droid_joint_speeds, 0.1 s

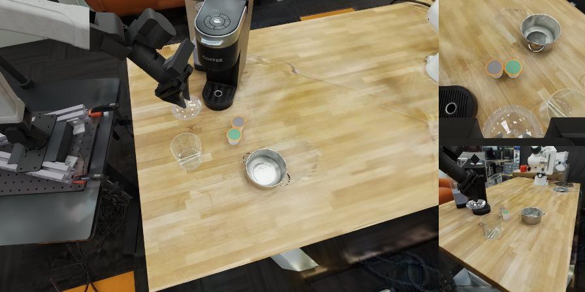R joints 12 109 81 -24 21 27, 466 54 154, 64 -23 -73, -37 -93 -3, 24. Camera 542 -358 664, 3 45 -89, 100 -7 -1

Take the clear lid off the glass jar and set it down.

[0.04, 0.28, -0.11, 0.22, 0.15, 0.37, 0.83]
